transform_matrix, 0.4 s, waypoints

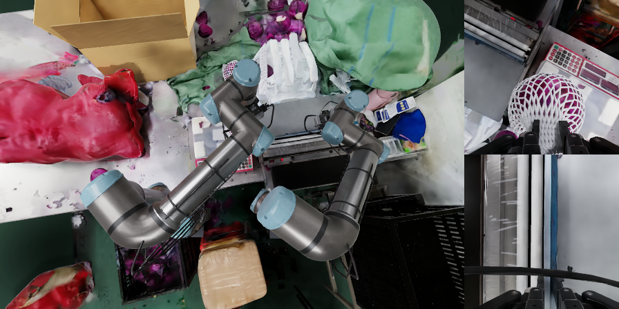R 439 -396 198, -1 0 -100, 99 17 -1, 14. L 436 -7 365, 0 1 -100, -57 82 1, 26. Camera 91 30 1216, 21 0 -98, 1 -100 0
right matrix: -0.171 0.985 -0.006 0.439 0.985 0.171 -0.002 -0.396 -0.001 -0.006 -1.000 0.198; gripper: 0.014
left matrix: -0.820 -0.572 -0.001 0.436 -0.572 0.820 0.009 -0.007 -0.005 0.008 -1.000 0.365; gripper: 0.026

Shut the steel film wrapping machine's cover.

right matrix: -0.170 0.985 -0.007 0.435 0.985 0.170 -0.003 -0.399 -0.001 -0.007 -1.000 0.212; gripper: 0.031
left matrix: -0.820 -0.572 -0.001 0.487 -0.572 0.820 0.008 -0.145 -0.004 0.006 -1.000 0.370; gripper: 0.000
